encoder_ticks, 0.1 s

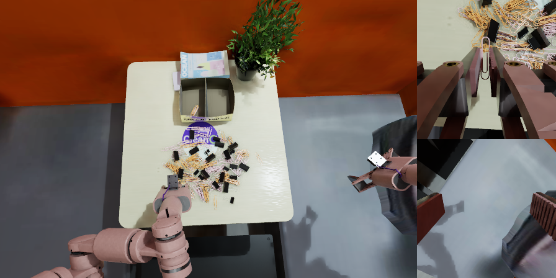R joints -73 54 121 -128 55 135 -16, 394 -438 127, 30 2 -95, 60 -78 17, 81. L joints -119 -115 155 -98 7 122 -83, 370 96 74, 40 3 -91, 7 -100 0, 9. Camera 207 23 943, 33 -3 -94, -3 -100 2
1218,2666,3430,593,2675,3579,1869,81,692,735,3813,932,2130,3434,1100,9

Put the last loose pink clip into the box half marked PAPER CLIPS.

1218,2666,3430,593,2675,3579,1869,81,666,730,3758,969,2138,3391,1162,7
